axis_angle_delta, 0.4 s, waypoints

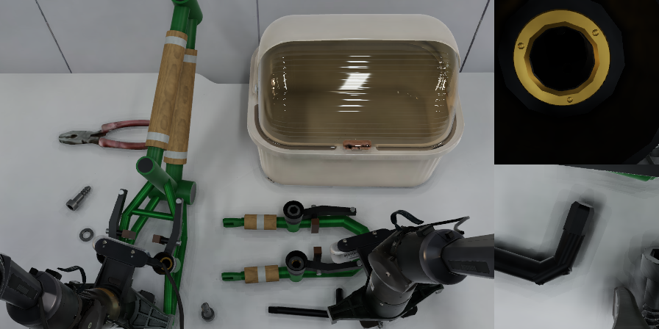R 247 -155 12, -1 0 -100, 29 -96 0, 31. L 267 218 13, 40 -13 -91, -31 -95 0, 31. Camera -13 -8 852, 54 6 -84, 3 -100 -5

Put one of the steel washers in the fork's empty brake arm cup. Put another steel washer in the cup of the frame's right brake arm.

right position: 0.4 0.3 -0.4; rotation: 0.68 -0.64 -0.35 0.7; gripper: 3.0
left position: 0.4 0.1 0.0; rotation: 0.00 -0.05 1.00 0.5; gripper: 0.0
